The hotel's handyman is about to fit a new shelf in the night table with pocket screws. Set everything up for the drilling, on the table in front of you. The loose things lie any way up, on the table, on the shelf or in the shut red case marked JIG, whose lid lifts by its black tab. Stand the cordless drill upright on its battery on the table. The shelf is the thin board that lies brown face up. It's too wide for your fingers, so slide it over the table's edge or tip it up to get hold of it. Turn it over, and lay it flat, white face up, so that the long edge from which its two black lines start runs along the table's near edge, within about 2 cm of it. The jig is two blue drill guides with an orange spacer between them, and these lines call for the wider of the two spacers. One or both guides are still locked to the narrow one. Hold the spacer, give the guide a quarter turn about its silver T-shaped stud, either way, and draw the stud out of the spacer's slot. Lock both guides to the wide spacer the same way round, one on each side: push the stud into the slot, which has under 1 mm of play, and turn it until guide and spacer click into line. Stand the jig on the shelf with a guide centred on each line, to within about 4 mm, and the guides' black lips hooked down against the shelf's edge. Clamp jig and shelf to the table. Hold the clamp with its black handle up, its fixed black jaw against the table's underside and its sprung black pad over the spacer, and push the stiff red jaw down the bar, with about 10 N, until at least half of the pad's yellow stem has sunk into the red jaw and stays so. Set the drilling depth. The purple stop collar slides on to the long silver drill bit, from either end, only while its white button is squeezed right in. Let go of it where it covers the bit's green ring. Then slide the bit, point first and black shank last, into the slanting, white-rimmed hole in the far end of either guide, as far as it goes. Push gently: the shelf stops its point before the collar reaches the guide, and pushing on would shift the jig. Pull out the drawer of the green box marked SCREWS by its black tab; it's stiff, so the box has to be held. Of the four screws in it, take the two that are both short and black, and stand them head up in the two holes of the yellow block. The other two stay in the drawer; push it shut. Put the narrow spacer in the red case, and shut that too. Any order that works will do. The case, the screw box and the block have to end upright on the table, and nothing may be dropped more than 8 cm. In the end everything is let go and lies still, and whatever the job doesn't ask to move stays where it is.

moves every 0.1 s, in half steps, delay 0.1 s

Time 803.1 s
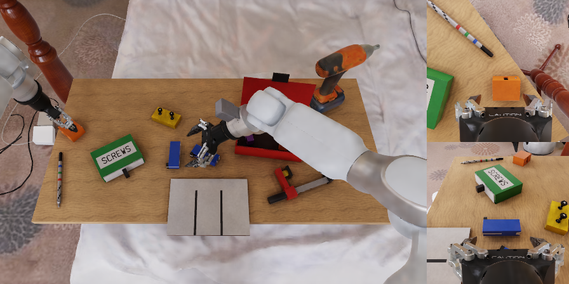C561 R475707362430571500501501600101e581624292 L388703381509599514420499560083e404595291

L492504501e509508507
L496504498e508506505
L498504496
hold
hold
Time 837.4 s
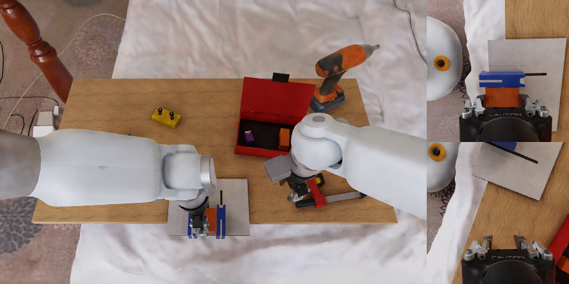C561 R545705329501600505466495594043e607589268 L493706309513599500501500600060e427567283

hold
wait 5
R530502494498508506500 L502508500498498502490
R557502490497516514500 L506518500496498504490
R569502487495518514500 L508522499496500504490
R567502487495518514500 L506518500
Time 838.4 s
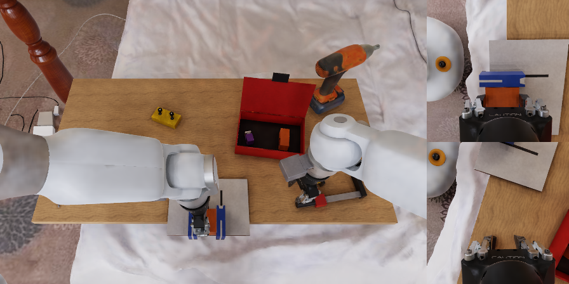C561 R554705328494600503474495596043e613591262 L494708309511599498500502600060e429568285

R569500489495518516500 L504516502
R569502489495518514500 L502514502
R540502495499510508500e530526464 L500508506
R512500499e513516485 L501504510
L501504520
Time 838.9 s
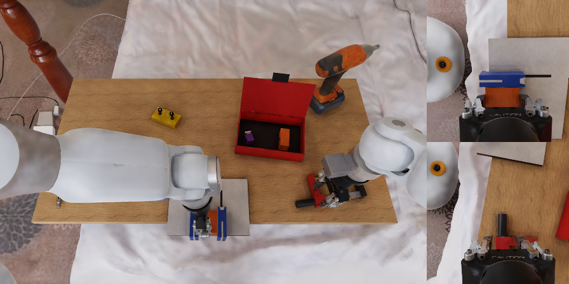C561 R566705326484599502484496599043e622596251 L494710310511599498499502600060e430570286

L500504526
L500502530
L500502534
L500502534
L500502532
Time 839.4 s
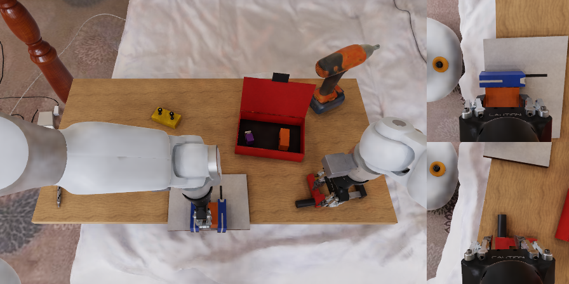C561 R565705326484599502484495599043e622597251 L494711316511599497500503600060e431571287

L500504524
L499506516
L498506506
L498504504
L498504502502502502522
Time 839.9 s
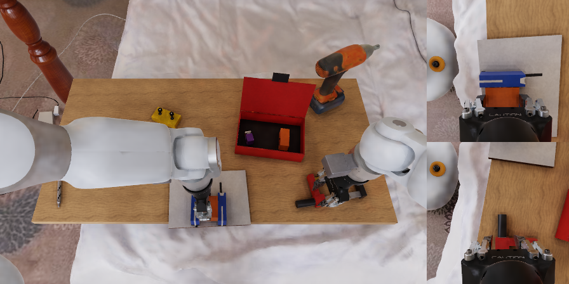C561 R565705326484599502484495599043e622597251 L495711319511599498499502600060e432572288

L498504502502500502522
L500504500500500500516
L500504498
hold
hold
